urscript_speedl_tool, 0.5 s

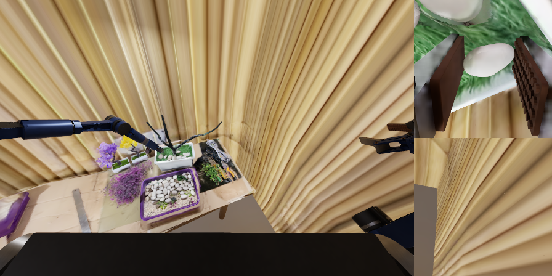R 508 289 311, 0 60 80, 88 -38 28, 75. L -304 712 599, 22 90 37, -86 0 50, 28. Base. Camera 844, 0 70 71, 100 0 0

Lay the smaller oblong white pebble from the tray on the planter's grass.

speedl(in_tool([0.000, 0.000, 0.000, 0.00, 0.00, 0.00]), a=5) # right
rq_move(0) # right
speedl(in_tool([0.001, -0.001, 0.009, 0.00, 0.00, 0.00]), a=5) # left
rq_move(183) # left
set_base([0.000, 0.000, 0.000])
